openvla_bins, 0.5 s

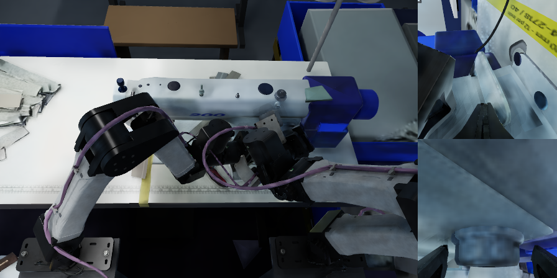R 202 -11 769, 37 -50 79, 73 -37 -57, 68. L 149 26 806, 90 -7 43, -32 57 76, 0. Camera 758, 4 -52 -85

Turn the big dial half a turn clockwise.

128 128 128 127 128 128 111 128 128 128 128 128 128 0
